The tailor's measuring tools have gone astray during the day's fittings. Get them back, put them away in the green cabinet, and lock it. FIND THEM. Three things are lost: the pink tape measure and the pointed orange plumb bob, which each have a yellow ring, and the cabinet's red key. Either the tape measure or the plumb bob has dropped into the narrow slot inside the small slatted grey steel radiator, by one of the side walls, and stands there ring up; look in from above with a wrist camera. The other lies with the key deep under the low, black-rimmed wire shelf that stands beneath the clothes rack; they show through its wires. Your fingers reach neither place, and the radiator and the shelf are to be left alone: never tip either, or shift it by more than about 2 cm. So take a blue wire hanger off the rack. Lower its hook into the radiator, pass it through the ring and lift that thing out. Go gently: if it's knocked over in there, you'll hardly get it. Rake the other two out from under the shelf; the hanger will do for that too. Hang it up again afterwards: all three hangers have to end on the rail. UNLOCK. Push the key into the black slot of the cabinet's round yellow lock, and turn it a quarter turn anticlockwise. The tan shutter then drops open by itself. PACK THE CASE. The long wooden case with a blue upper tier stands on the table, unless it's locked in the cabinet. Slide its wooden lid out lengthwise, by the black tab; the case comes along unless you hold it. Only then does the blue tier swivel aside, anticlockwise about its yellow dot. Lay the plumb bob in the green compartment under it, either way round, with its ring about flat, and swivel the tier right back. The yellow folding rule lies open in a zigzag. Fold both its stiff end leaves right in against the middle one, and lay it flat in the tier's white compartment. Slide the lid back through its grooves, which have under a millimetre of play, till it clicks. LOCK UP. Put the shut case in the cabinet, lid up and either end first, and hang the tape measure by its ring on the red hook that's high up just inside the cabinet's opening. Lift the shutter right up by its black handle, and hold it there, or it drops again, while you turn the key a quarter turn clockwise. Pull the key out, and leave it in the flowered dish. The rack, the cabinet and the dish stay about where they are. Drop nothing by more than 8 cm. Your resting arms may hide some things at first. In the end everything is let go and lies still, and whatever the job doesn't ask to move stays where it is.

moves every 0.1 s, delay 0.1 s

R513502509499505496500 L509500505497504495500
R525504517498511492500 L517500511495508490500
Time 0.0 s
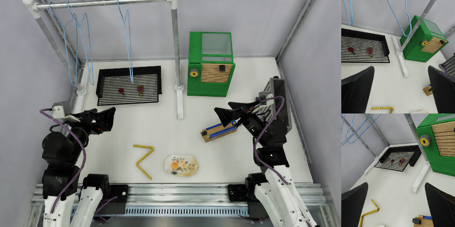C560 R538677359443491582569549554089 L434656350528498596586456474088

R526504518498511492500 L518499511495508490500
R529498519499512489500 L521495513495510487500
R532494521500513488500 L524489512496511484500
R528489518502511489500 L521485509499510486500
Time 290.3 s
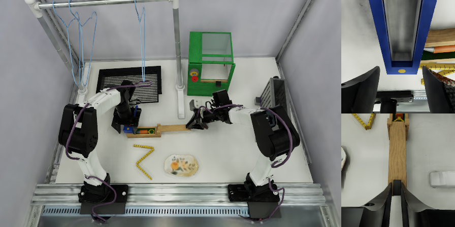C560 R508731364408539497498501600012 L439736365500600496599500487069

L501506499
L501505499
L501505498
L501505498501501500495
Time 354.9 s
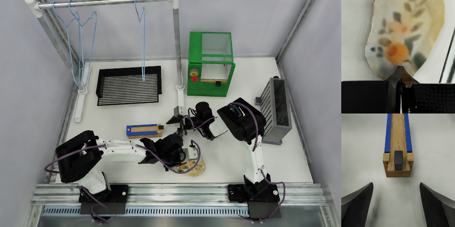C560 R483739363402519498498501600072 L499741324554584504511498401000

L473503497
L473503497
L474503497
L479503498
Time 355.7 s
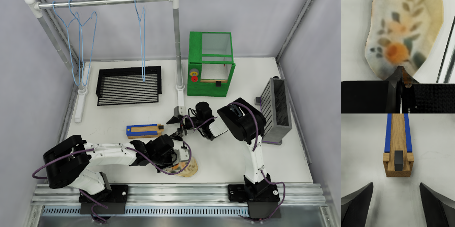C560 R483739363402519498498501600072 L491741323554584504511498401000

L493486500
L495478500
L501470502
L506472505502501498500
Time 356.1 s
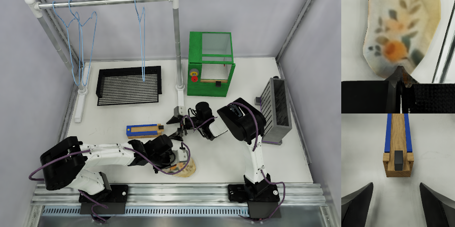C560 R483739363402519498498501600072 L488740322551586503511497401000

L507478505503501497500
L505487504502501498500
L505490504502501498500
L507489505503501497500
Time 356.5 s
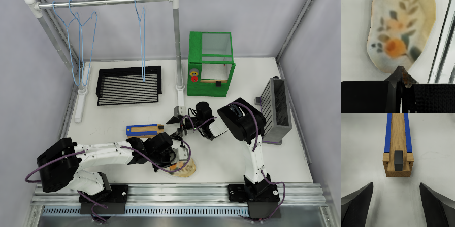C560 R483739363402519498498501600072 L488737322550587502511496401000

L509488505503500496500
L509489505503500496500
L507490505503500497500
L505494503
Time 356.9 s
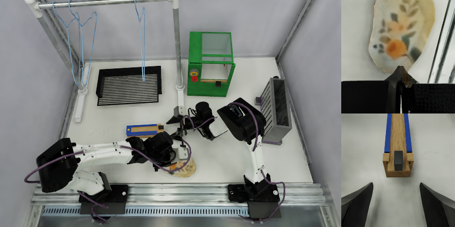C560 R483739363402519498498501600072 L489735323551586503510497401000

L502498502
hold
hold
hold
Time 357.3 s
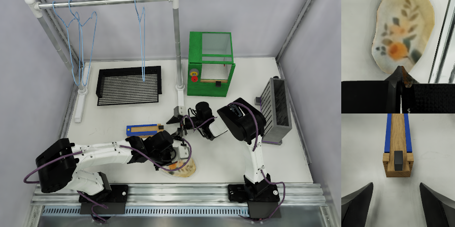C560 R483739363402519498498501600072 L490733323552585504510498401000

hold
hold
hold
hold
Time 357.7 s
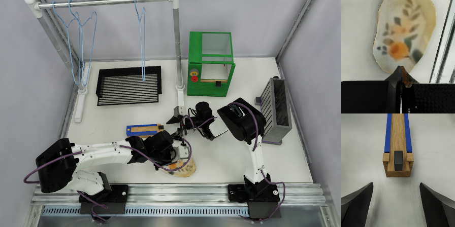C560 R483739363402519498498501600072 L490734324552585505511499401000

R494501502
R487502503499501500500
R482504503
R480509499
R485514495497500498500
R488519495496500497500
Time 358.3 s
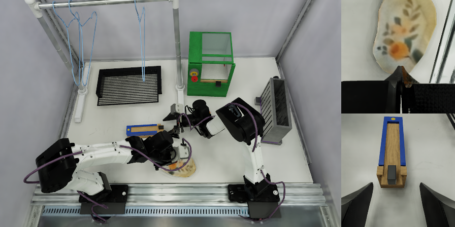C560 R479736365401517499499498600072 L490734324552585505511499401000

R491521496496501497500
R490521496495501497500
R490521494495500497500
R490520493495499497500
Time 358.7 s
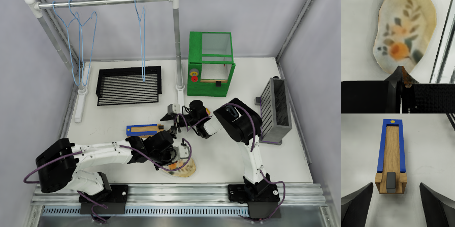C560 R476736366401517499499497600072 L490733324552585505511499401000

R490520494496499497500
R493520493496499497500
R496521492495499497500
R499521492495500497494
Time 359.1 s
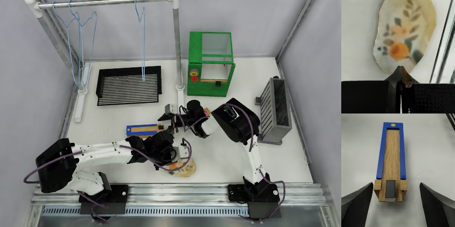C560 R473736366401517498498496600072 L490733324553585505511499401000

R499521493495500497494
R499520493495500497500
R499520493495500497500
R499520493495500497500
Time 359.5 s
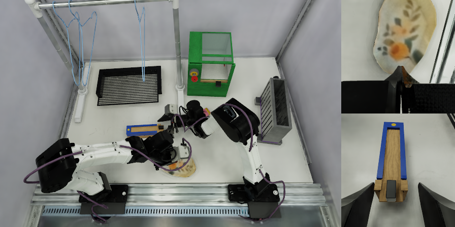C560 R473736365401517498498497600067 L490733324553585505511499401000

R499517494496500497500
R500510496
R500502499
R501500500500500500460
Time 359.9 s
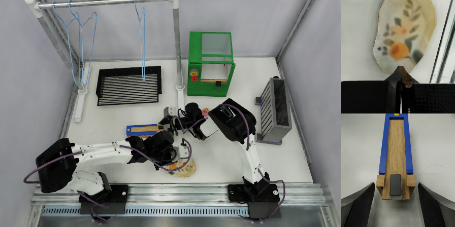C560 R473741364402519497498501600067 L490733324552585505511499401000

R501500500500500500460
R501500500500500500460
R501500500500500500460
R501500500500500500460
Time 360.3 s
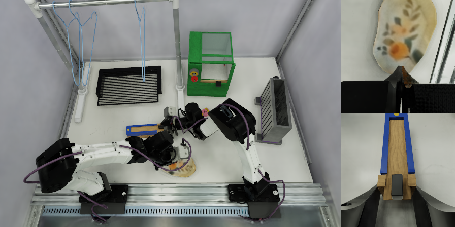C560 R473741364402519497498501600046 L490734324552585505511499401000

R501500500500500500460
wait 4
R502490499499500499490 L490493503500496498514
R503480499497501498490 L480486506500493497509
R506465501497504499490 L473480507500490496515
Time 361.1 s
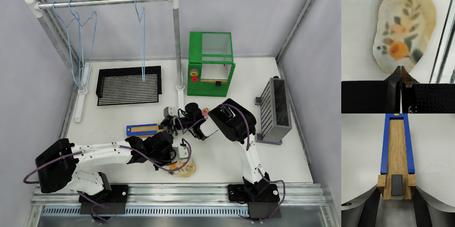C560 R473741363402520497498502600047 L489733324553585505511499401006

R508452503498507501490 L470478509500489496505
R508448505501507503490 L473487505498490499505
R509440508505510506490 L468492501497490501510
R511434510508512507490 L465493500496489501509
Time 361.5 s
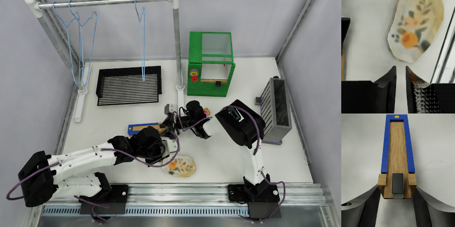C560 R476736362403525501504509600046 L482725328559580514520503402016

R509441508508510507490 L471495498496490501507
R512439509510513508490 L469493498496489499510
R515440510510516509490 L466494496496488499510
R523444506510520508490 L458495496496485499517
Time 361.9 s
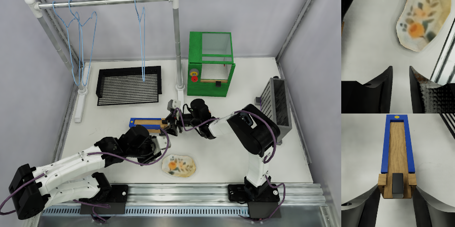C560 R479727362404524511513508599046 L476721329560578520527503404027

R527442506511522509490 L457492494497484497511
R529444508512524509490 L469497493496489499507
R530447509512525510490 L481504491494494502500
R530454508512525509490 L491509492492498503500
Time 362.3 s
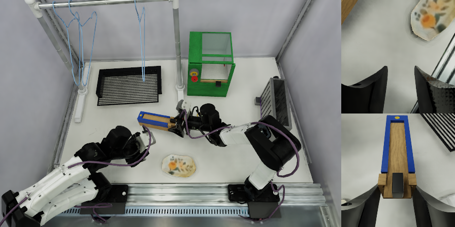C560 R489720361409525532535506594046 L464716330561572532542505409043

R529458506512525509490 L495510493492499504500
R526460506512524509490 L497507495494499502500
R524460507512523509490 L498505495495499502500
R522459509512523510490 L498503497496498501500
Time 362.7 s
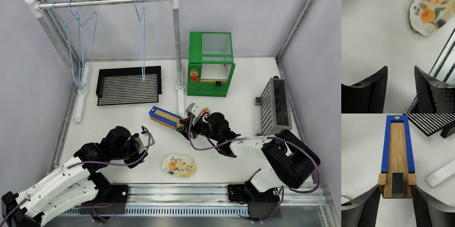C560 R499719360419526552555503584046 L463718329559575529542502409043

R521458509512522510490 L499502498497498500500
R521458509513522510490
R521458509513522511490
R521458510513522511490
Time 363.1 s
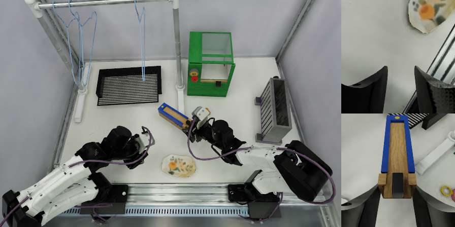C560 R506718359430526567569499573046 L462719328558577527543499410043

R520458509512521511490
R519458509512521511490
R519457508512521511490
R519458507512521511490
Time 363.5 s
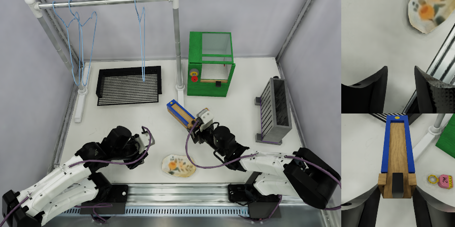C560 R511717359441525577579496562046 L462719328558577527544499410043

R519459506511521511490
R520459506511521511490
R521460505511521511490
R522461504511522511490
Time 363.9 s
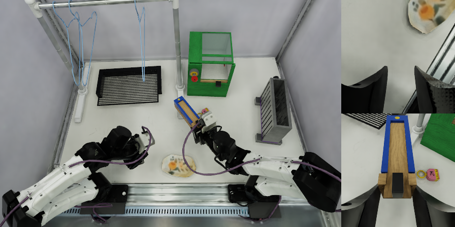C560 R516714358455522587588493547046 L462719328558577527544499410043

R523462503510522511490
R523462502510522511490
R525463502510523511490
R526462503510524511490
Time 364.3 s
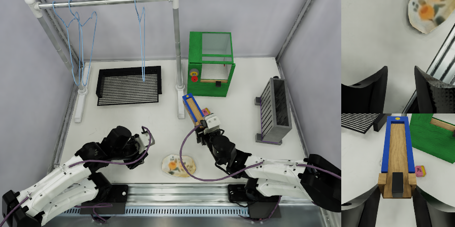C560 R521711357469518593594490533046 L462719328558577527544499410043

R527463503509524512490
R525462504509524512490
R523461504510523513490
R516464504509518513490
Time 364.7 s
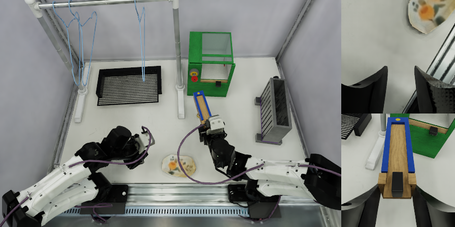C560 R528708357486514598598488516046 L462719328558577527544499410043

R511465508509515513490
R507467511508513513490
R505468512507512512490
R504467514507512512490
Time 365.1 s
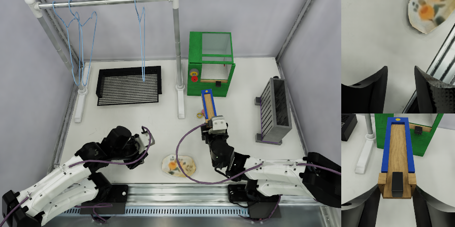C560 R532707358497512599599488505046 L462719328558577527544499410043

R505466514508512512490
R504468513508512512490
R503470510508509511490
R501470508507507511490
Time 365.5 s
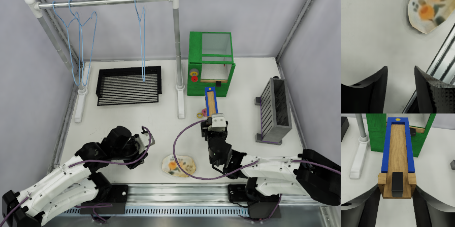C560 R533707360504511599599489497046 L462719328558577527544499410043

R500469507507506511490
R500470506507505511490
R499471506507505511490
R500473505507504510490
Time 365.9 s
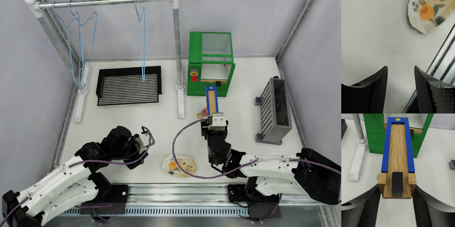C560 R533706361505510599599489496046 L462719328558577527544499410043

R499475505506504509490
R499481503505502507490
R500490501503501504490
R500496500
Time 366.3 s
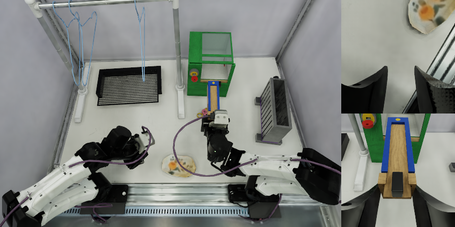C560 R533699362509505599600498491046 L462719328558577527544499410043

hold
R499502500
R499502500
R499502500
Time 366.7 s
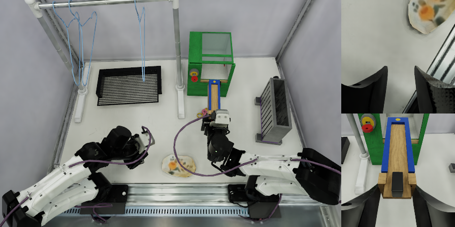C560 R533698363510504599599499490046 L462719328558577527544499410043

R499502499
R499503499
R499503499
R499504499
R499504499
R498504505499498499490
R496505510498497499490
